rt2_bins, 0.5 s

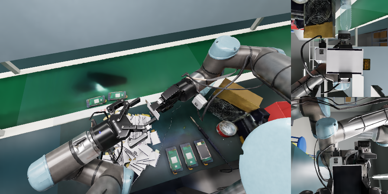R 404 -55 311, -34 94 0, 0 0 100, 45. L 393 -26 355, 34 -94 0, 94 34 0, 78. Camera 224 23 735, 48 -13 -87, -26 -97 0

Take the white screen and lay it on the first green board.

0 118 131 120 120 128 136 155 128 128 127 128 128 128 27
